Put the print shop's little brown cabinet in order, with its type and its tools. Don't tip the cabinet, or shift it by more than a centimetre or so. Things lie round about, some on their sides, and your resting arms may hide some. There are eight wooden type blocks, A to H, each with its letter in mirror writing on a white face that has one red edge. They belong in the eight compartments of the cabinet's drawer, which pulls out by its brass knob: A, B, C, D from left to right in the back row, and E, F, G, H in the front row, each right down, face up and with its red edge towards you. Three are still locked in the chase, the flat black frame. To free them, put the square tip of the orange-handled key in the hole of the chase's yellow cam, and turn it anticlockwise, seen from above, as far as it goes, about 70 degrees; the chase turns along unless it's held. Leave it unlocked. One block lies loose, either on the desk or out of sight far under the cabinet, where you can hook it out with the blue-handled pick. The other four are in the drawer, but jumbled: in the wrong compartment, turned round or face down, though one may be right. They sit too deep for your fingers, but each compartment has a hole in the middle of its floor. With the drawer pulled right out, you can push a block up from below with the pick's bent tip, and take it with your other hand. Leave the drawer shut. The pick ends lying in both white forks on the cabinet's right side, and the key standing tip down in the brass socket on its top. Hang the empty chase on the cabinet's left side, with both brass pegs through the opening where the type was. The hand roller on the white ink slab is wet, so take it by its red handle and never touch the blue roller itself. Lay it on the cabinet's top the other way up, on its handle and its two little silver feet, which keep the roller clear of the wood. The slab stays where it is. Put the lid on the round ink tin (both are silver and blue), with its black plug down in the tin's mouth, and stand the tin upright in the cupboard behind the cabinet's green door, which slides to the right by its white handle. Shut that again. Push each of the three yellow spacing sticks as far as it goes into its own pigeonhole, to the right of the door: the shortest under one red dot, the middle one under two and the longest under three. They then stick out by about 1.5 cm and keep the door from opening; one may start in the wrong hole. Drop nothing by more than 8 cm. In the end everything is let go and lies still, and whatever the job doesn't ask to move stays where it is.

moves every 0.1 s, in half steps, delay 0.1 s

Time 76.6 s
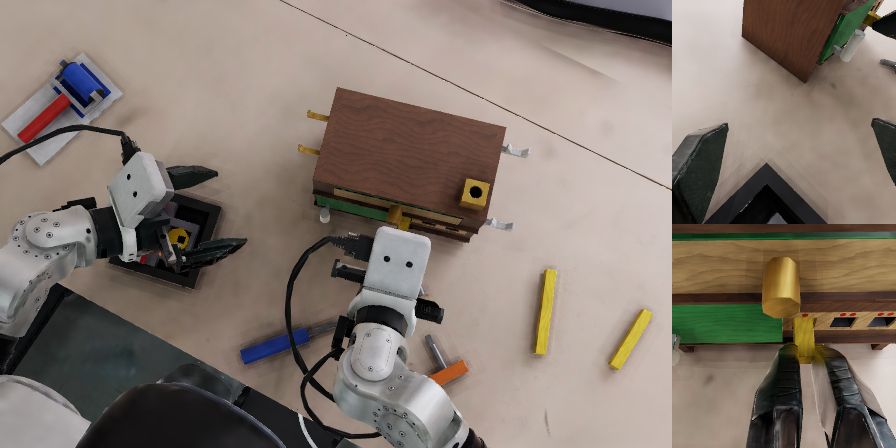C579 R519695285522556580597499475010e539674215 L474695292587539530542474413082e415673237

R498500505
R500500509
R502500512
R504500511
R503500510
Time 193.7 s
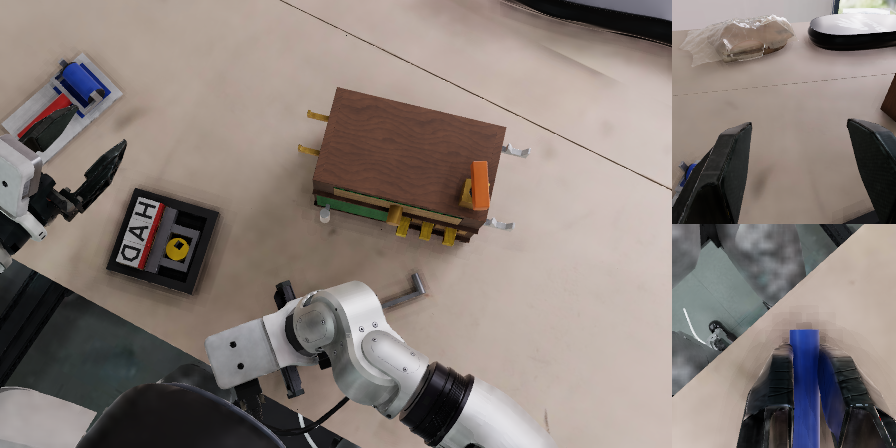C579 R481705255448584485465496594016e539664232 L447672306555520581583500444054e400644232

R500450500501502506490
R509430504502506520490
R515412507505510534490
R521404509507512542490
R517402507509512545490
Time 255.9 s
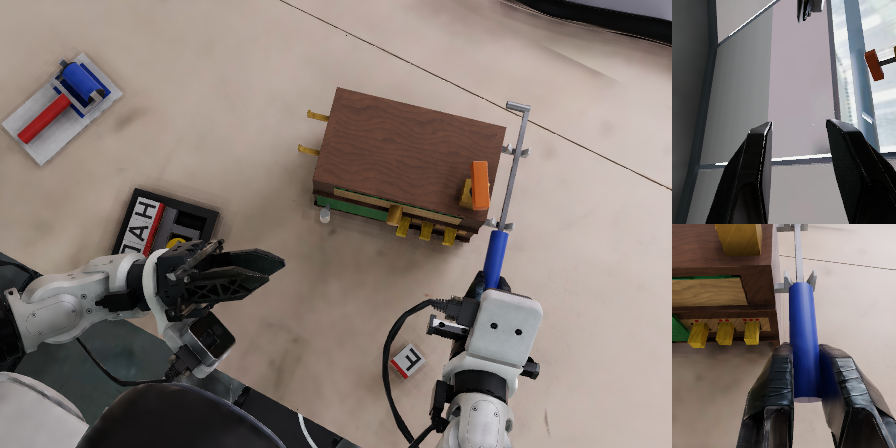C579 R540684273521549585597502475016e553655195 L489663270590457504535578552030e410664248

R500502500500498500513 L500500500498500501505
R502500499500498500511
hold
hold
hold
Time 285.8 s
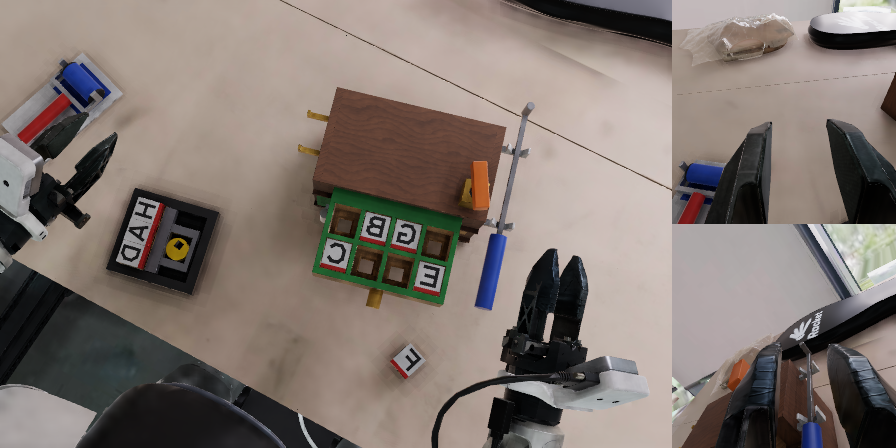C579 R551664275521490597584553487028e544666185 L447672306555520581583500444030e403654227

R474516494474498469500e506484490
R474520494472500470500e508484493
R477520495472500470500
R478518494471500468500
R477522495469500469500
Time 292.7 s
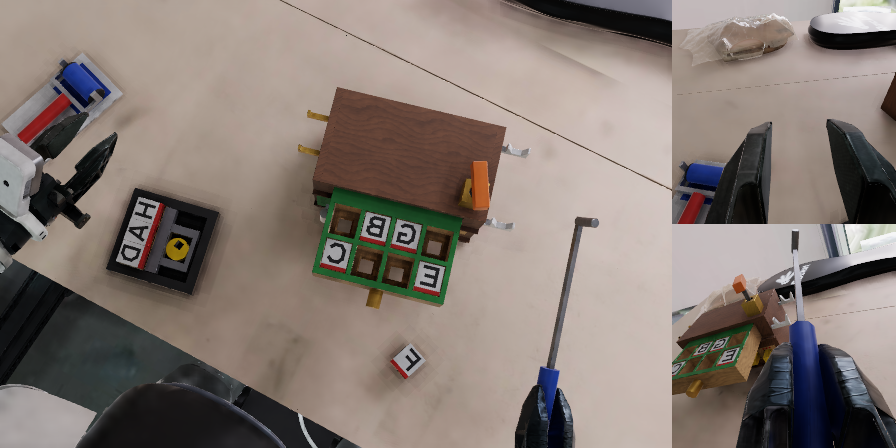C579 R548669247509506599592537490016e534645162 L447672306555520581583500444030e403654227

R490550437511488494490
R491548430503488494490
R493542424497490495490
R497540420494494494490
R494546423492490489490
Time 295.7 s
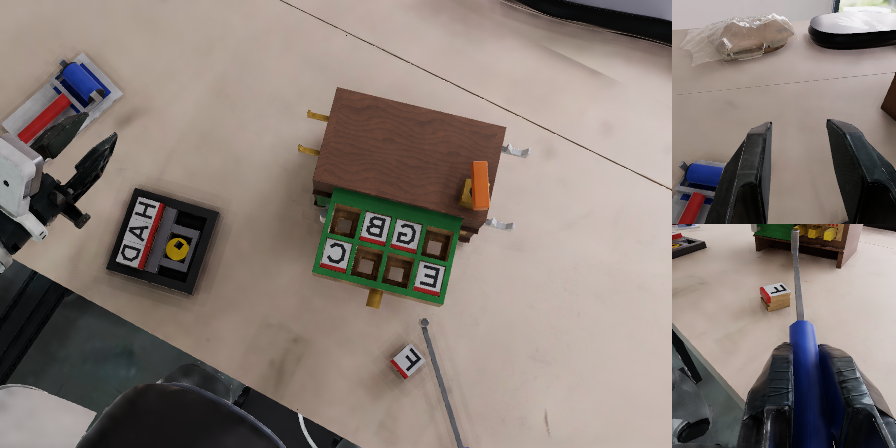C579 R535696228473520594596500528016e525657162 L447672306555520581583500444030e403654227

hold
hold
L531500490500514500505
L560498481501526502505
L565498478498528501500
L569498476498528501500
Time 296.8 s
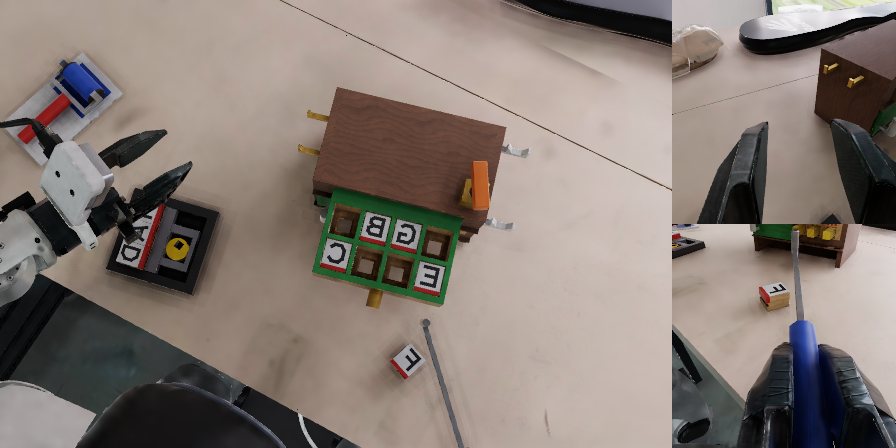C579 R536696228473520594596500528016e525657162 L467671300576522562563501422035e403654236

L577500469495526503500
L580502467493526504500
L577502469493526504500
L576506468492528507500
L576506468492530507500
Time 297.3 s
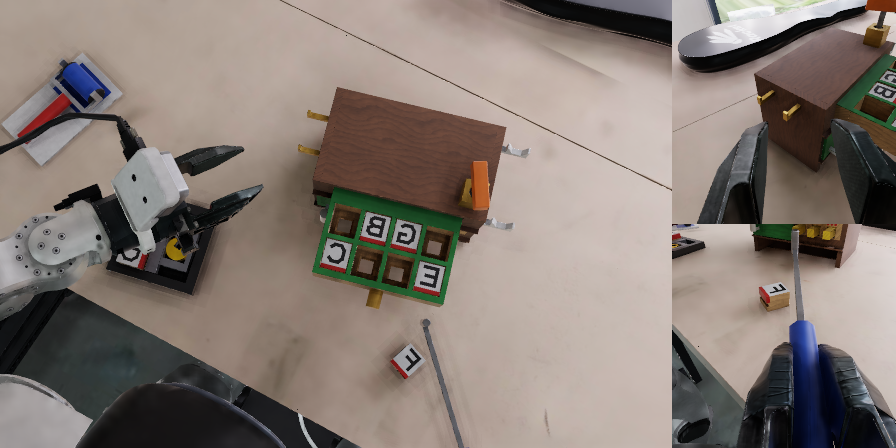C579 R536696228473520594596500528016e525657162 L484669294586524545546502411035e406656249

L566508471492528507500
L563512473492530511500
L562514475493532515500
L561512474494538519500
L555518472493538520500
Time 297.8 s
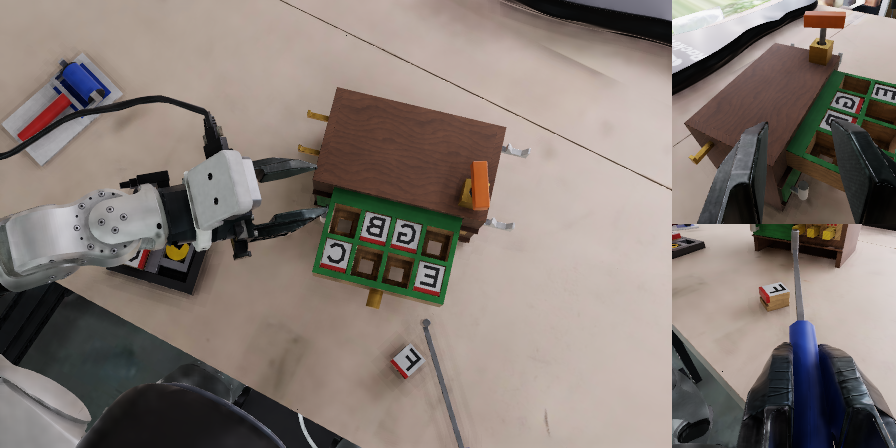C579 R536696228473520594596500528016e525657162 L501667289593530521521504402035e415657265

L548518476494538522500
L546514479494538522500
L543514483496538523500
L540514485495534521500
L527512492500524516500
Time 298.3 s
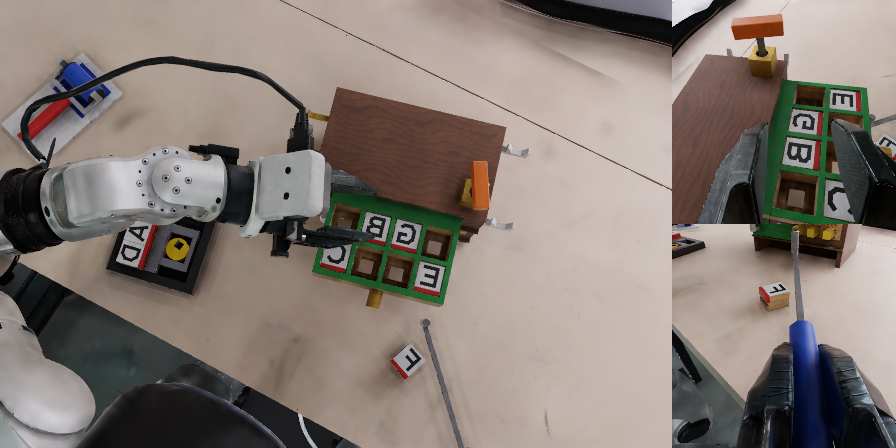C579 R536696228473520594596500528016e525657162 L512668283590542492491501400035e426655276

L521514497500514512500
L518512499501510506500
L521508500502510504500
L519506501504508503500
L519502501504508503500
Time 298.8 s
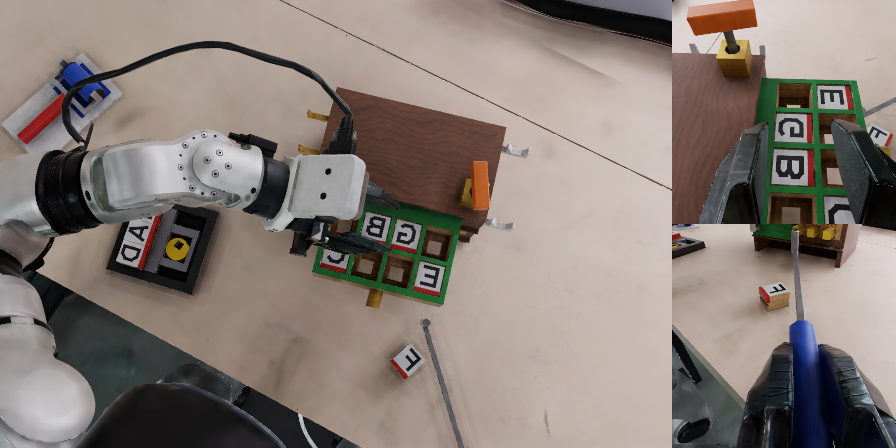C579 R536696228473520594596500528016e525657162 L515672282586548484482498402035e433655280

L519500501505508502500
L519498501505506502500
L517496502504506500500
L511492503
L507492505
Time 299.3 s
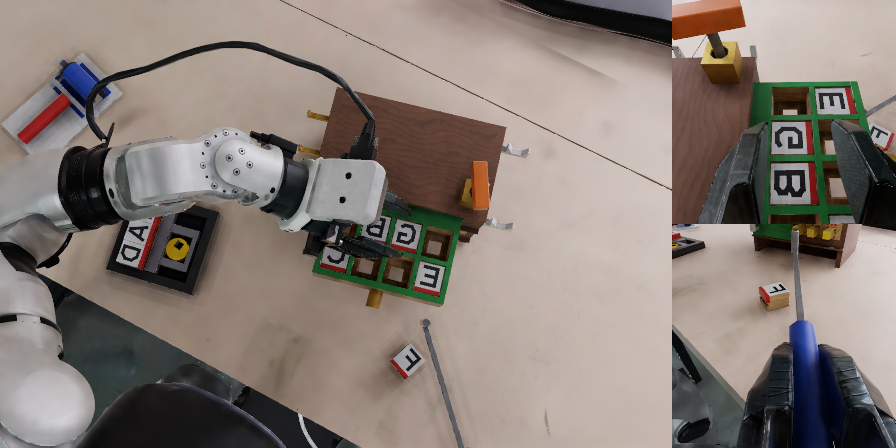C579 R536696228473520594596500528016e525657162 L518674281584550480478498403035e436655281

L507488505
L507488505
L506488503
L505490502
L504492503
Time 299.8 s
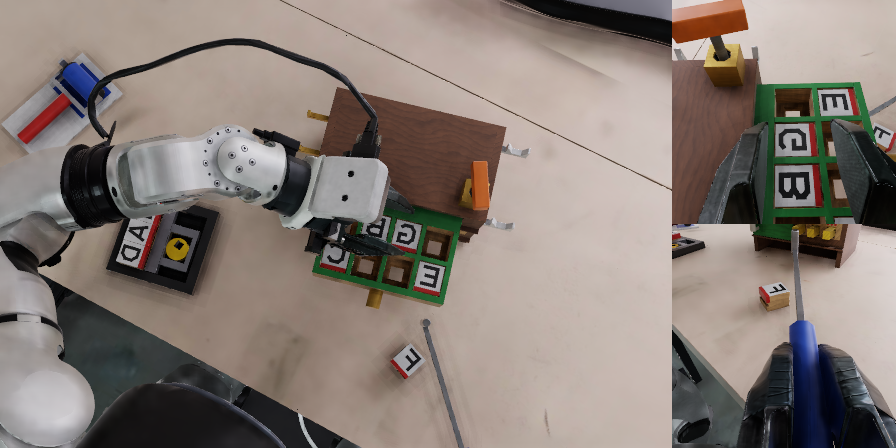C579 R536696228473520594596500528016e525657162 L518673281584550480477499403035e436655281

L503494501
hold
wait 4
R494498519499500503490
R489498538498500505490
R480496552498498508490
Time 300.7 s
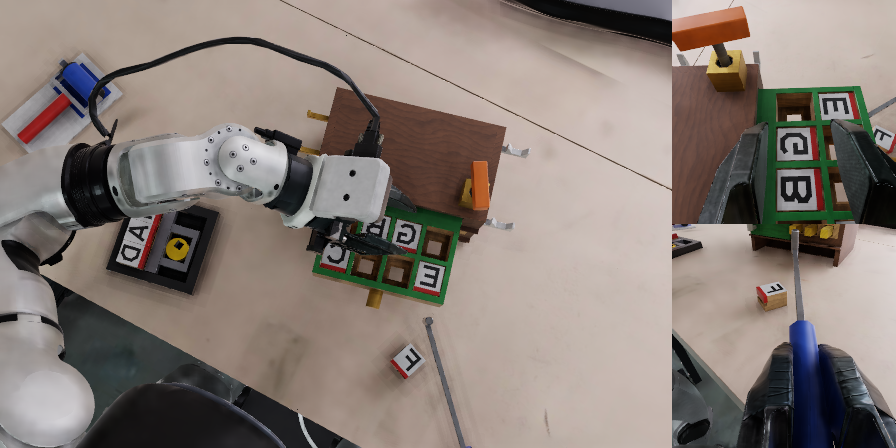C579 R536696230474520594596502526016e526658162 L519673282584550480477500403035e437655281

R478496555498498508490
R478496555498498508490
R479496557498498508490
R478496555498496508490
R479496550498496508490
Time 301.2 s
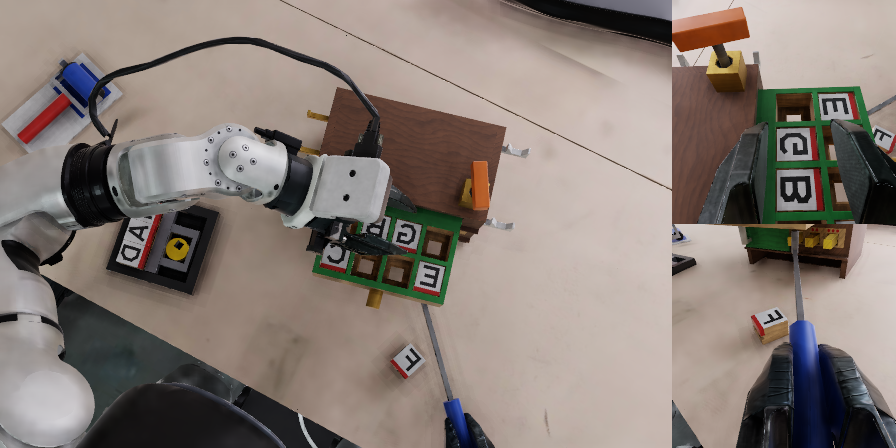C579 R533696241473521594596508526016e529660165 L519673282584550480477500403035e437655281

R482498535498496505490
R487498523
R491496516
R493490513
R494488510
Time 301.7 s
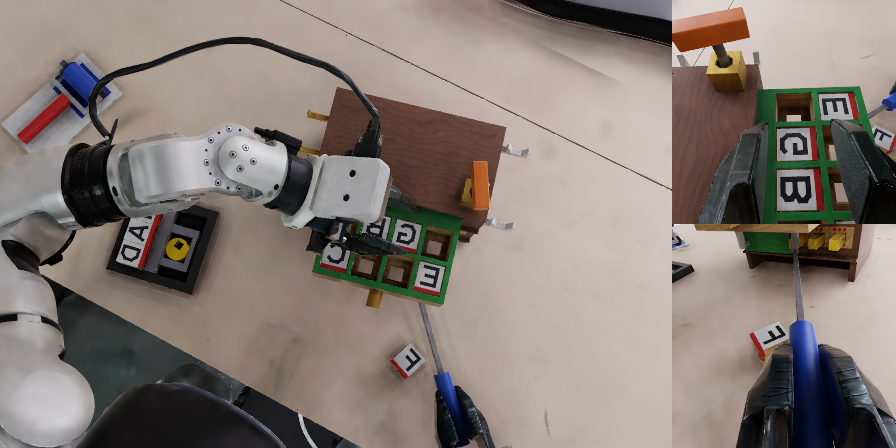C579 R531697246472522593596512526016e531662167 L519673281584550480477500403035e437655281

R495488507
R497488506
R498486505
R498482505
R498480505
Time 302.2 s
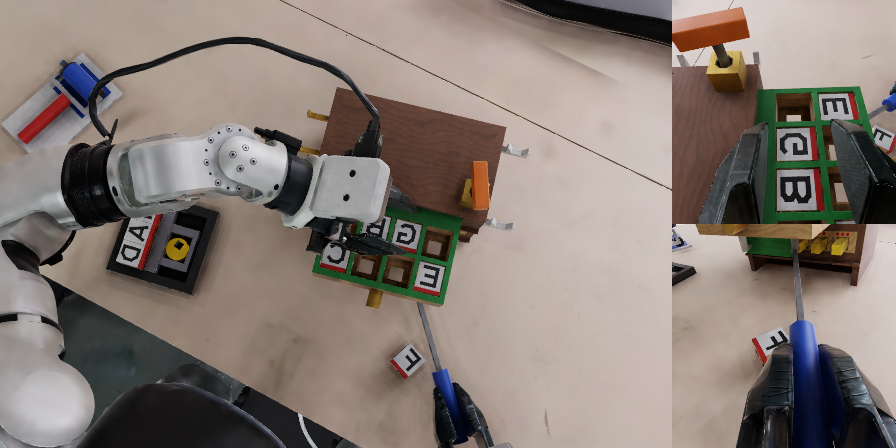C579 R530695247471522593596511527016e531661167 L519673281584550480477500403035e437655281

R498480505
R499476507
R498474505
R498470505
R498470505
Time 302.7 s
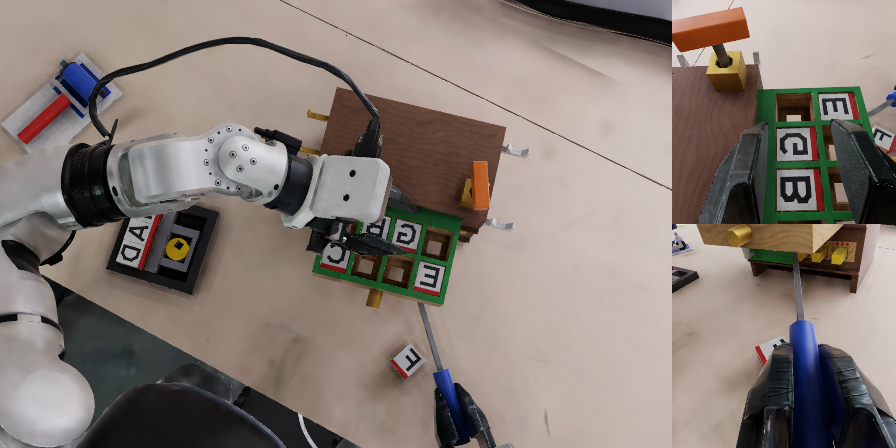C579 R530693247471523593596511527016e532659166 L519673281584550480477500403035e437655281

R499474507
R501484506
R501488506
R501490506
R501490506
R500490504
R500492504
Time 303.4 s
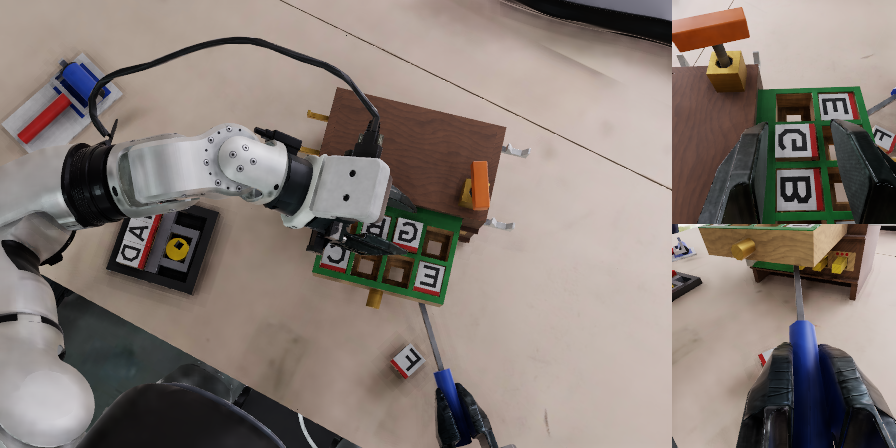C579 R530690247471522593595511527016e532657166 L519673281584550480477500403035e437655281

R499494503
hold
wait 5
L504510500
L509518500
L512524500
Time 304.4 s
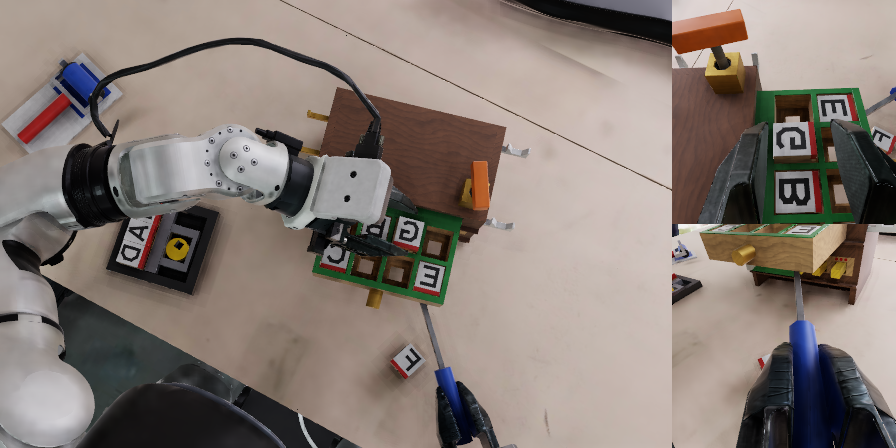C579 R530689247471521593596511527016e533657166 L520673281585549479476500403035e437655281

L505522502
L503520501
L504520500
L506522499
L506524499
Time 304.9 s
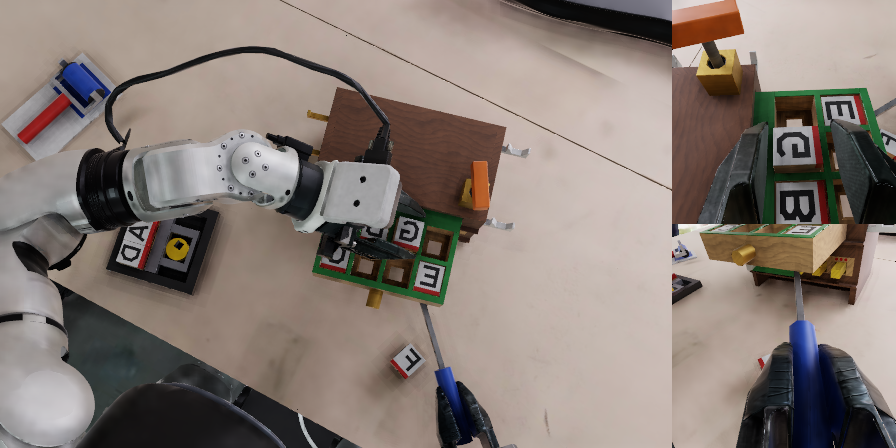C579 R530689247471521593596511527016e533657166 L521676281585549479476500403035e439657281

L504522500
L503516501
L498510501
L498508501
L498508501
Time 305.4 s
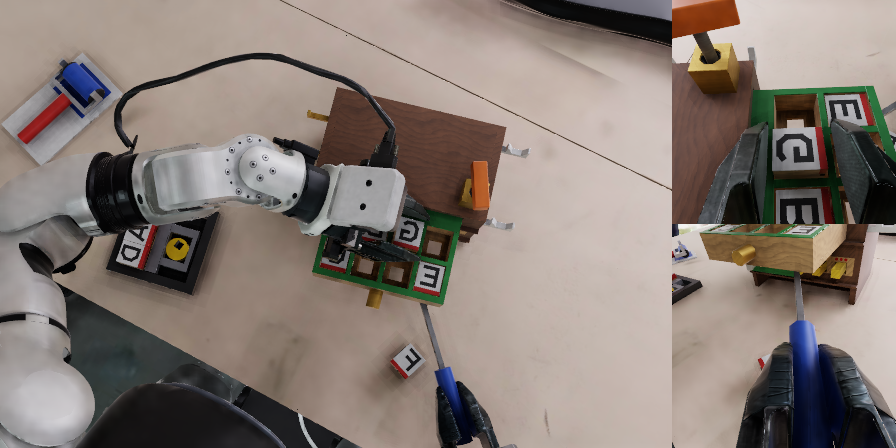C579 R530689247471521593596511527016e533657166 L522678281585549479476500403035e440658281

L498508501
L498506501
L499504498
hold
hold
hold
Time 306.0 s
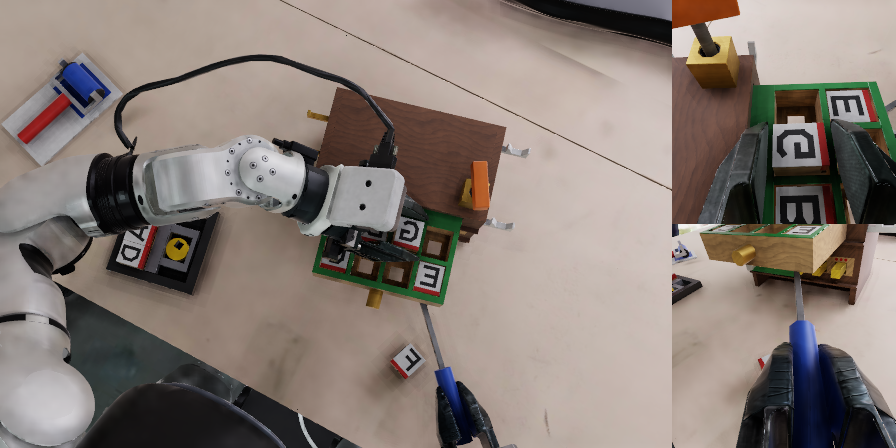C579 R530689247471521593596511527016e532657166 L522678281584550480477500403035e439658280

hold
L500500500500500500466
L500500500500500500466
L500500500500500500474
L500500500500500500474
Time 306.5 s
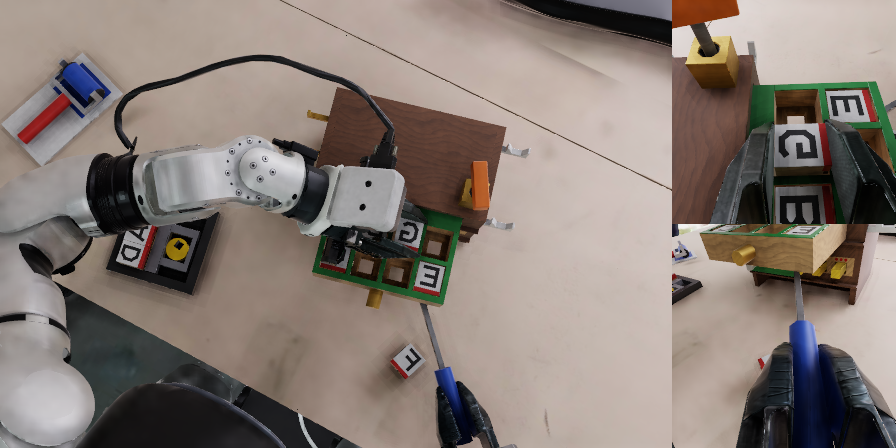C579 R530689247471521593596511527016e532657166 L522678281584550480477500403028e440658281

L500500500498500501474
L500490500
L500482500
L500472500
L499466503
L499458503
L498456501
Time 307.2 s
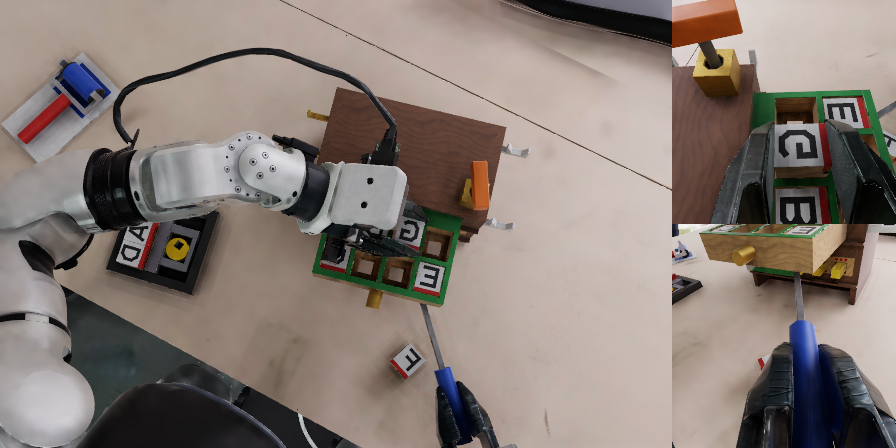C579 R530689247471521593596511527016e532658166 L522675281584550479477500403028e440656281

R500508500 L483440498
R500514500 L468430492
R500518500 L468436492
R499522498 L486472471
R499524498 L499504462
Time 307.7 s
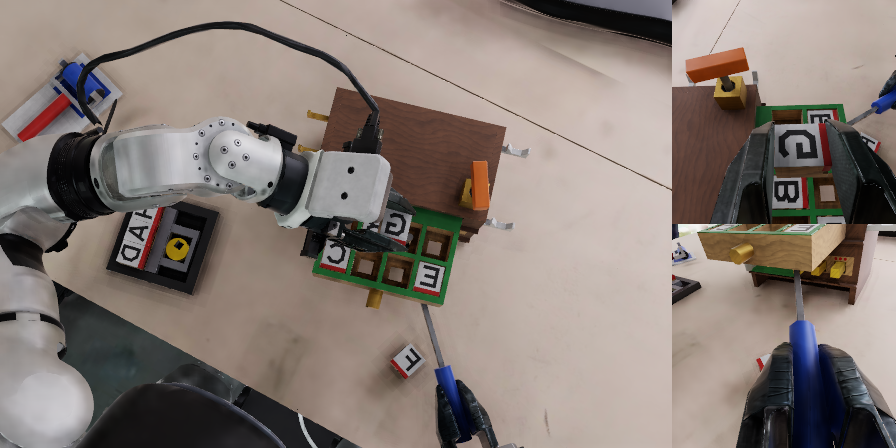C579 R530691248471520594596511527016e532659166 L518664280584551480477500403028e438652283

R501522497 L503514464
R501518497 L505520479
R501516497 L508524489
R501514497 L508528493
R501512497 L508526498
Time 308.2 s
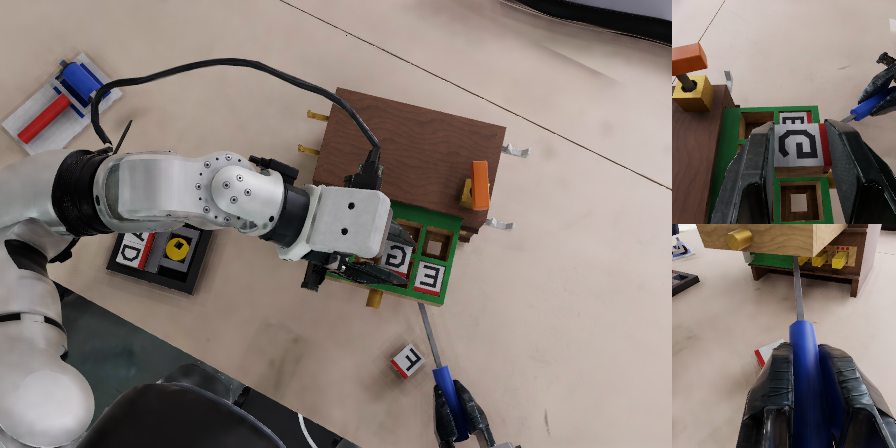C579 R530693248471520593595511528016e531661167 L518668273584550479476499403028e438655281

R502512499 L506520499
R500510500 L506518499
R499508498 L504516500
R499508498 L504516500
R499508498 L504516500
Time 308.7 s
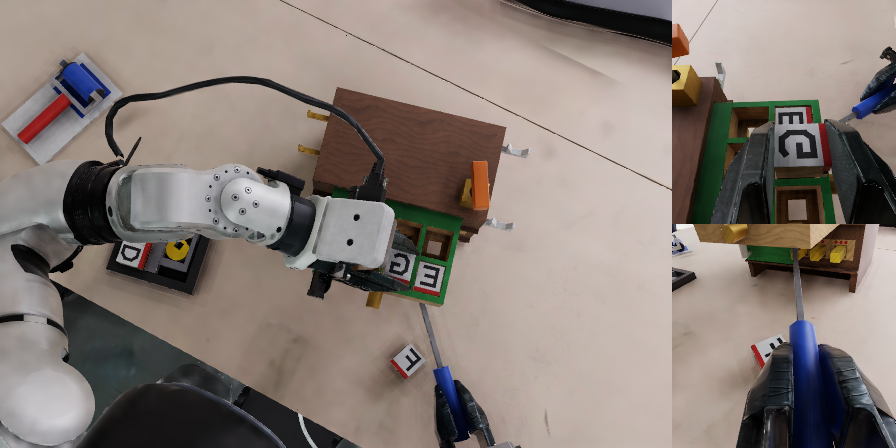C579 R530695247471520594596511527016e531662167 L519673272584550479476499403028e438658280

R499508498 L503510501
R497506499 L502506504
R499504498 L502502504
R499504498 L502502504
R499504498
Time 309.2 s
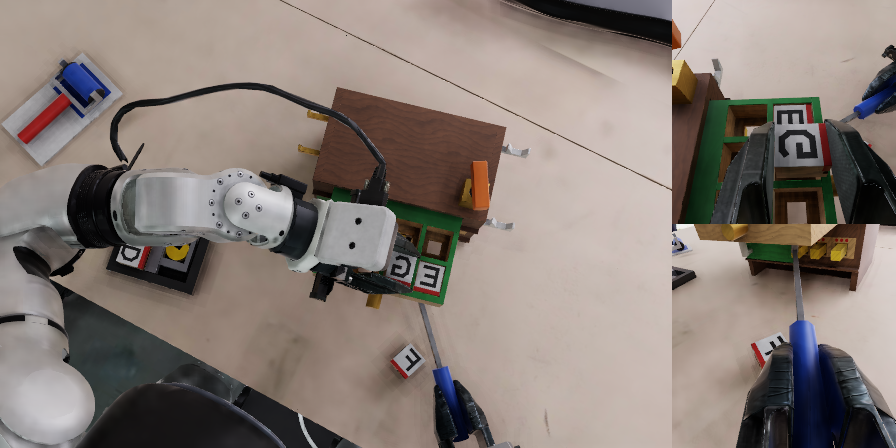C579 R530695247471521594596511527016e531662167 L520674272584550479476499403028e438659280

hold
hold
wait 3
L500498500499498489490
L498498501498498480490
L498494501499500482490
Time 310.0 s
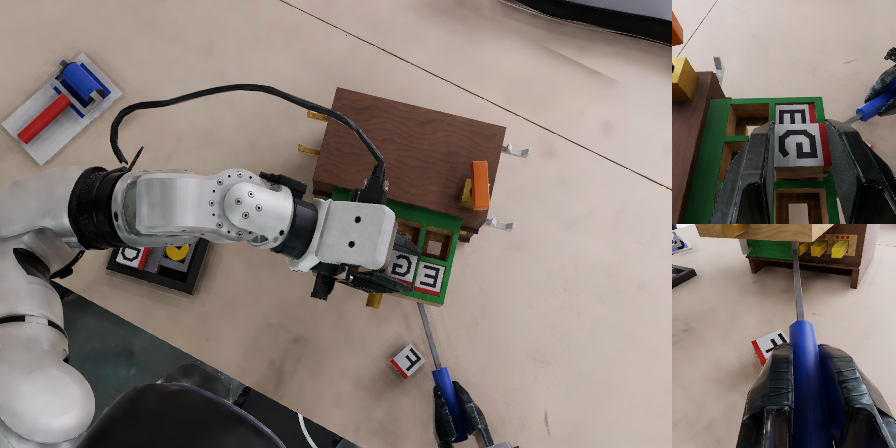C579 R530696247471521593596511527016e531662167 L520675272586548480478499403028e438660279

L502488504503500489490
L501490502
L500494500
L500494500
L499496498
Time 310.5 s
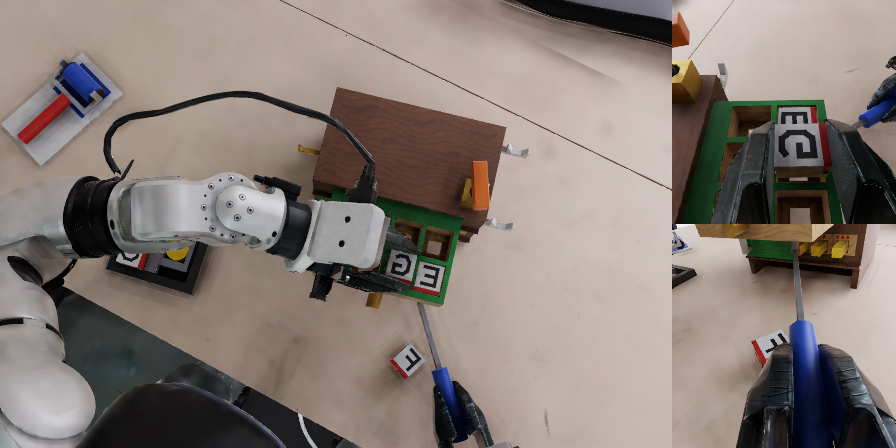C579 R530696247471521593596511527016e531662167 L520675273588543480478500402028e436662278

hold
hold
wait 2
L498504501
L498508501
L498508501
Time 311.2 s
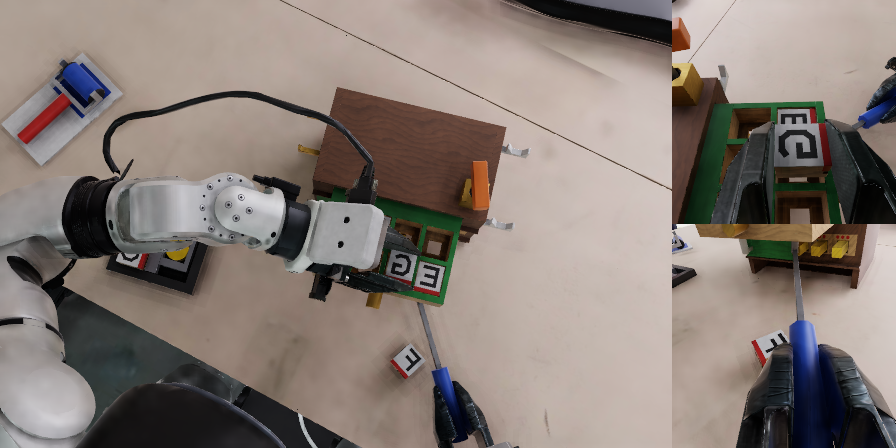C579 R530696247471521593596511527016e531662167 L520674273588542480478500402028e436661278

L498508501
L498510501
L500512500
L500514500
L500514500
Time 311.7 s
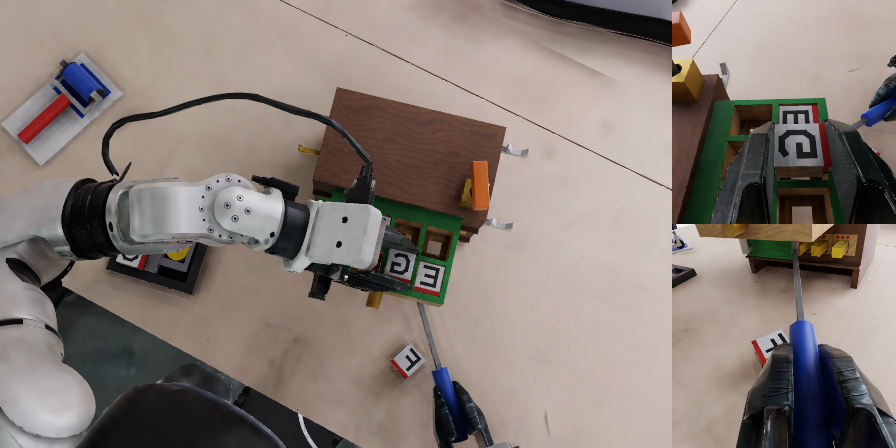C579 R530696247471521593596511527016e531662167 L520675273589542481478501402028e435662277

L499514498
L501512497
L501514497
L500514500
L500514500
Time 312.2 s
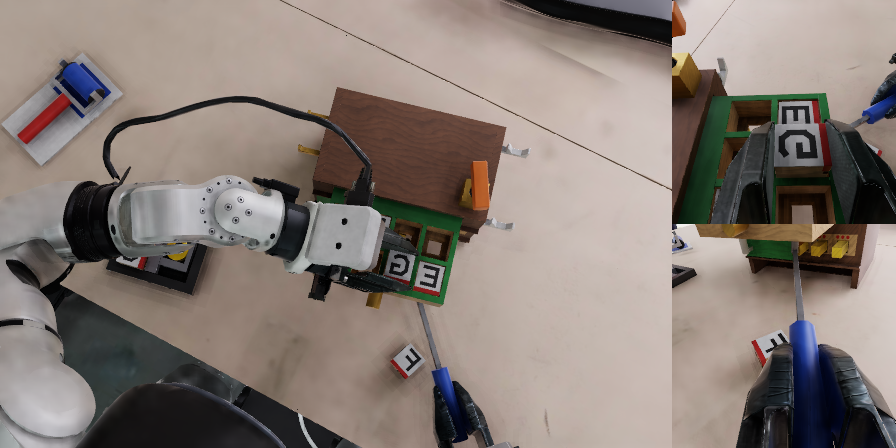C579 R530696247471521593596511527016e531662167 L520677273589542481478501402028e435663277

L500510500
L499508498
L499508498
L499508498
L499506498
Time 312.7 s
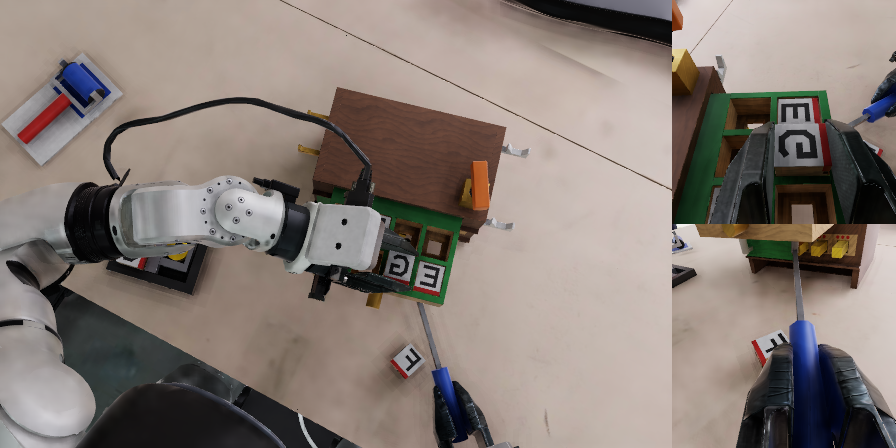C579 R530696247471521593596511527016e531662167 L520677273589542480478501402028e435663276

L499504498
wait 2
L500502500500502500522
L500502500500502500522
L501500502500500500519
L502496499
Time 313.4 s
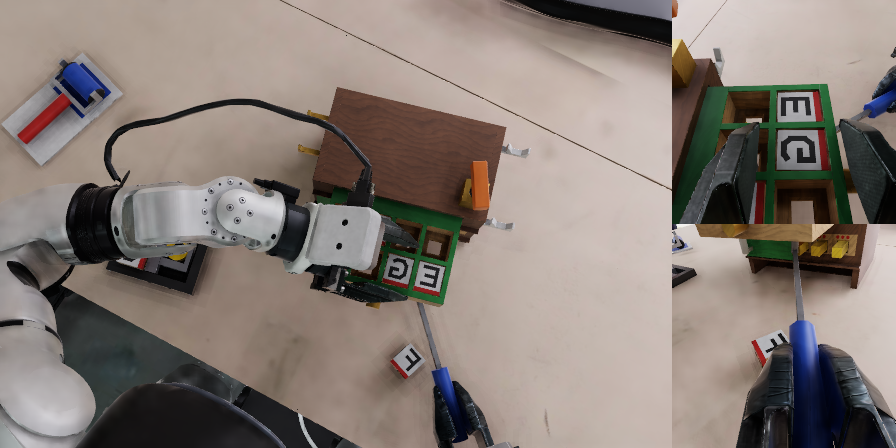C579 R530696247471521593596511527016e531662167 L519678273588543480478500402047e435663276

L502496499
L501496497
L501496497
L499488498
L496482502
R479500495 L490468503
R458500489497500499490 L485458506
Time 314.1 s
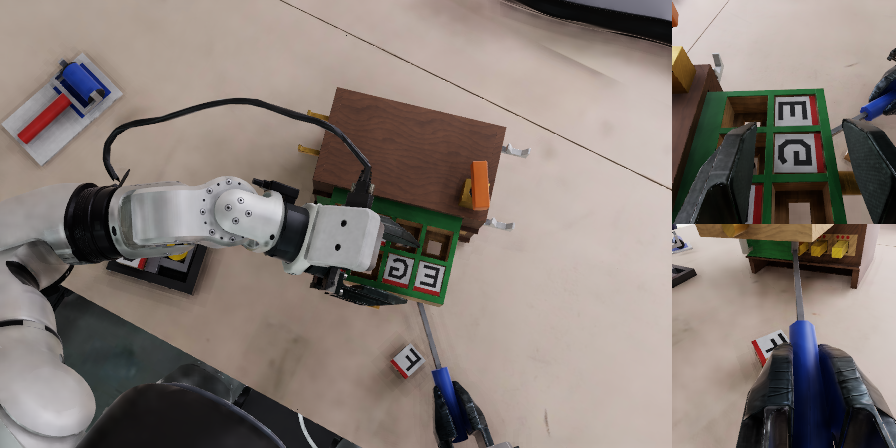C579 R530696247471521593596511527016e530662167 L519677273588542480477501403048e434662276

R447498486 L459464513502502504500
R448498488 L437476518503502505500
R454498491 L425484521504502507500
R451496490 L434492513501502506500
R450496488 L445500512499500507500
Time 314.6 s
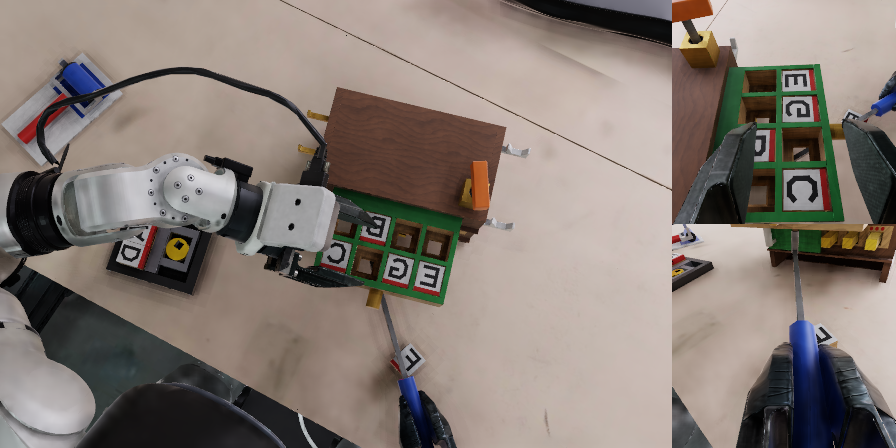C579 R520696244471523593596510527016e526661164 L506672277586548481477501403048e425656275

R456498490 L457506510499498507500
R467498493 L477502508
R475496496 L491498505
R485494497 L497498504
R490492499 L497498504
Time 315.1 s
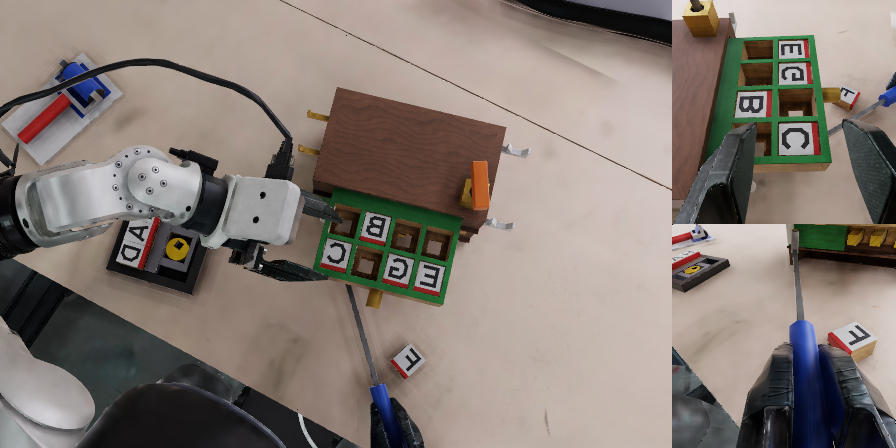C579 R514696243471523593596510528016e523660162 L501673277584550481477501403048e420653273

R493492499 L497500504
R493492499 L497500504
R495492498 L497500504
R495492498
R496490497
